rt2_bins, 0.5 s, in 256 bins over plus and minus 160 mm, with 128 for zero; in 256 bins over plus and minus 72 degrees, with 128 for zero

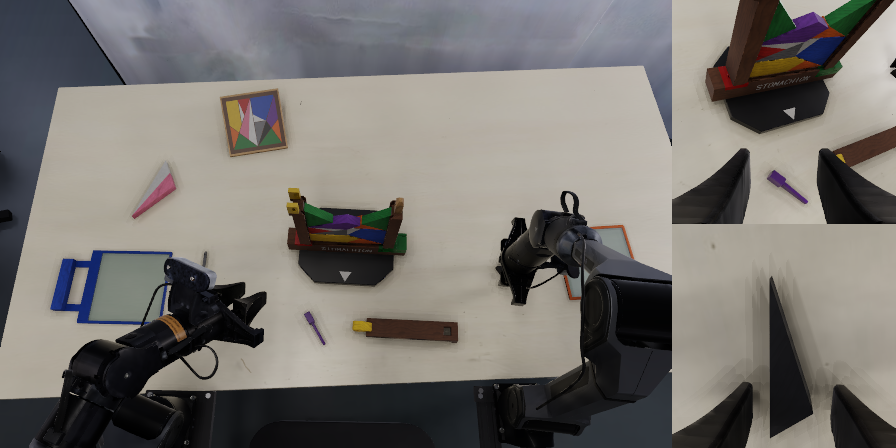R 252 -326 18, -1 1 -100, -99 17 1, 40. L 172 139 219, 53 -55 -64, -46 -83 33, 34. Camera 7 6 907, 37 0 -93, -3 -100 -1

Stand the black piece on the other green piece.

0 128 127 129 127 128 128 255 128 128 128 128 128 128 167
